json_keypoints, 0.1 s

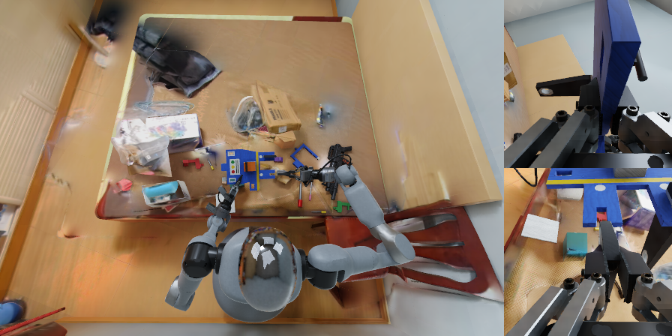R 413 -120 378, 8 90 -43, 91 11 41, 12. L 384 114 364, 85 -41 33, -40 -8 91, 8. Camera 68 44 1454, 32 2 -95, 8 -100 1
{"right": {"points": [403.2, -227.6, 429.6, 398.9, -121.4, 371.6, 427.8, -117.9, 384.6]}, "left": {"points": [282.1, 162.3, 324.4, 378.7, 112.3, 377.1, 389.8, 114.7, 351.4]}}

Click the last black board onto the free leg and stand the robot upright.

{"right": {"points": [402.1, -222.9, 430.2, 402.7, -115.9, 375.0, 420.8, -113.7, 383.2]}, "left": {"points": [282.1, 162.2, 324.6, 380.2, 112.5, 373.6, 388.1, 114.2, 355.3]}}
